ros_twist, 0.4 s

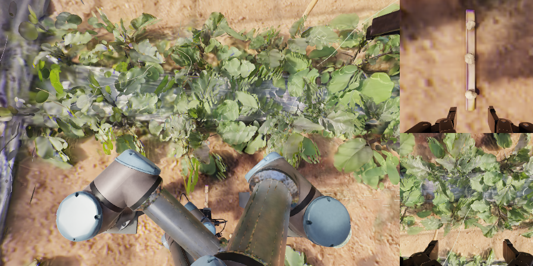R 369 -358 1133, 48 -1 -88, -2 100 -2, 88. L -120 -30 134, 0 0 -100, -1 -100 0, 44. Camera 75 3 1470, 25 1 -97, 2 -100 -1

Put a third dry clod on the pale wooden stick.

right_twist: {linear: {x: 0.000, y: 0.000, z: 0.000}, angular: {x: 0.00, y: 0.00, z: 0.00}}
right_gripper: {position: 0.088}
left_twist: {linear: {x: -0.002, y: -0.001, z: -0.001}, angular: {x: 0.00, y: 0.00, z: 0.00}}
left_gripper: {position: 0.044}
